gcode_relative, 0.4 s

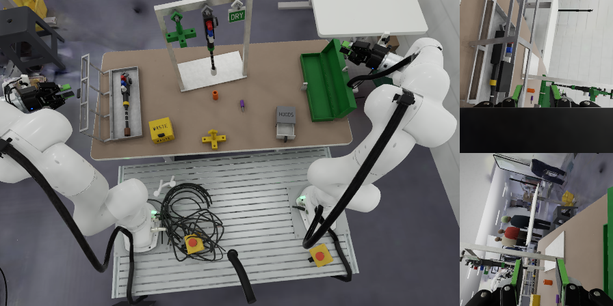R 592 -556 208, 62 78 -6, 14 -19 -97, 44. L 503 624 189, 44 -86 -25, 16 -20 97, 39. Camera -182 3 1127, 34 -2 -94, -9 -100 -1

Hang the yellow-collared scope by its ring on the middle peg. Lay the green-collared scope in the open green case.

T1 G91 G1 X-8.5 Y52.2 Z26.8 A-9.6 B-1.1 C-0.7 S44.0
T2 G91 G1 X5.8 Y-18.2 Z-0.4 A9.9 B3.8 C-2.8 S40.2
